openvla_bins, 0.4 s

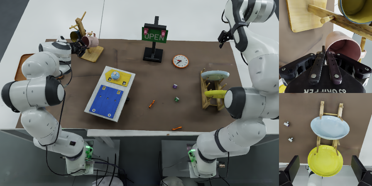R 506 -259 991, -1 58 81, 100 -1 1, 88. L -377 -330 1258, 53 -25 81, 7 -94 -34, 5. Camera 1145, 0 -44 -90

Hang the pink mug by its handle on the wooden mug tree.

128 128 128 128 128 128 255 128 127 129 128 128 128 86
